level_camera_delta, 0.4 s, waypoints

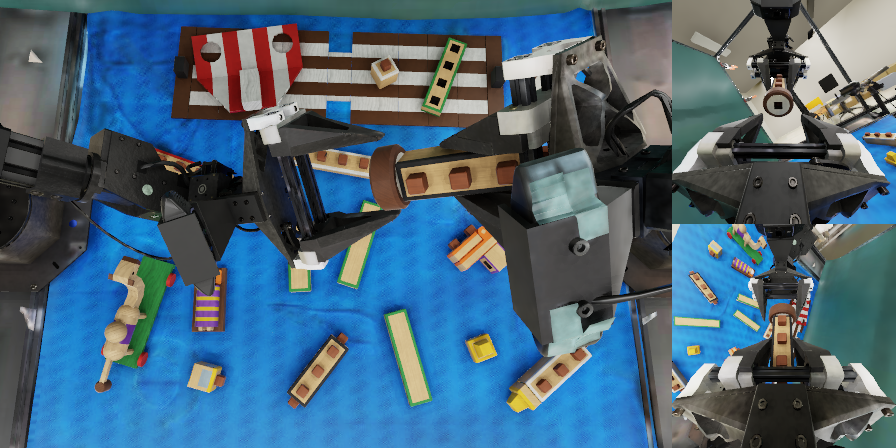R 98 334 114, -57 75 32, -27 -54 79, 31. L 33 387 121, 91 -42 -1, 25 56 -79, 62. Camera 678, 0 98 20, 100 0 0

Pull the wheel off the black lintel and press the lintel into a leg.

R500500500500500500469 L506474497500501495500
